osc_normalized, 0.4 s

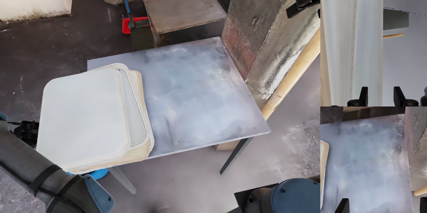R 349 -388 468, 50 19 -85, 4 -98 -20, 88. L 464 447 94, -4 -70 71, -6 71 70, 37. Camera -2 -2 723, 57 -6 -82, -19 -98 -7

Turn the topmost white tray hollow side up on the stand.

[0.000, -0.001, 0.002, 0.000, 0.000, 0.000, -1.00, -0.004, -0.109, 0.107, 0.000, 0.000, 0.000, 0.16]
